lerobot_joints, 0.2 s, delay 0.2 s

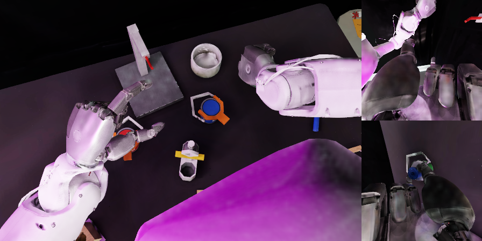R joints 90 -45 -31 96 -139 27 -23, 514 -254 76, 41 -63 -66, -83 -55 1, 30, tips -42 -77 194, -40 -121 199, -24 -81 96, -2 -80 89, 17 -88 80. L joints 45 -67 21 112 -89 -47 22, 401 78 282, 27 -92 -27, 74 1 68, 72, tips -50 59 189, -52 147 194, -24 86 93, -4 87 86, 15 92 76. Camera 187 88 795, 31 -10 -94, -31 -95 0
{"right_j1.pos": 90.5, "right_j2.pos": -45.2, "right_j3.pos": -30.7, "right_j4.pos": 95.7, "right_j5.pos": -138.9, "right_j6.pos": 26.6, "right_j7.pos": -23.3, "right_grip.pos": 32, "right_thumb_x.pos": -42.3, "right_thumb_y.pos": -77.1, "right_thumb_z.pos": 194.4, "right_index_x.pos": -39.8, "right_index_y.pos": -121.1, "right_index_z.pos": 199.3, "right_middle_x.pos": -23.6, "right_middle_y.pos": -80.7, "right_middle_z.pos": 96.0, "right_ring_x.pos": -1.9, "right_ring_y.pos": -80.4, "right_ring_z.pos": 89.5, "right_little_x.pos": 16.9, "right_little_y.pos": -87.8, "right_little_z.pos": 80.3, "left_j1.pos": 45.3, "left_j2.pos": -66.6, "left_j3.pos": 21.0, "left_j4.pos": 111.6, "left_j5.pos": -89.3, "left_j6.pos": -46.9, "left_j7.pos": 21.8, "left_grip.pos": 77, "left_thumb_x.pos": -50.3, "left_thumb_y.pos": 58.6, "left_thumb_z.pos": 188.6, "left_index_x.pos": -51.9, "left_index_y.pos": 146.9, "left_index_z.pos": 194.5, "left_middle_x.pos": -24.2, "left_middle_y.pos": 86.4, "left_middle_z.pos": 93.0, "left_ring_x.pos": -4.4, "left_ring_y.pos": 86.5, "left_ring_z.pos": 86.1, "left_little_x.pos": 14.6, "left_little_y.pos": 91.9, "left_little_z.pos": 75.9}

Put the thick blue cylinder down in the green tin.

{"right_j1.pos": 90.5, "right_j2.pos": -45.2, "right_j3.pos": -30.7, "right_j4.pos": 95.7, "right_j5.pos": -138.9, "right_j6.pos": 26.6, "right_j7.pos": -23.3, "right_grip.pos": 46, "right_thumb_x.pos": -44.8, "right_thumb_y.pos": -72.3, "right_thumb_z.pos": 195.4, "right_index_x.pos": -41.2, "right_index_y.pos": -125.2, "right_index_z.pos": 200.1, "right_middle_x.pos": -23.6, "right_middle_y.pos": -80.7, "right_middle_z.pos": 96.0, "right_ring_x.pos": -1.9, "right_ring_y.pos": -80.4, "right_ring_z.pos": 89.5, "right_little_x.pos": 16.9, "right_little_y.pos": -87.8, "right_little_z.pos": 80.3, "left_j1.pos": 45.3, "left_j2.pos": -66.6, "left_j3.pos": 21.0, "left_j4.pos": 111.6, "left_j5.pos": -89.3, "left_j6.pos": -46.9, "left_j7.pos": 21.8, "left_grip.pos": 79, "left_thumb_x.pos": -49.9, "left_thumb_y.pos": 59.5, "left_thumb_z.pos": 188.6, "left_index_x.pos": -51.7, "left_index_y.pos": 146.6, "left_index_z.pos": 194.5, "left_middle_x.pos": -24.2, "left_middle_y.pos": 86.4, "left_middle_z.pos": 93.0, "left_ring_x.pos": -4.4, "left_ring_y.pos": 86.5, "left_ring_z.pos": 86.1, "left_little_x.pos": 14.6, "left_little_y.pos": 91.9, "left_little_z.pos": 75.9}
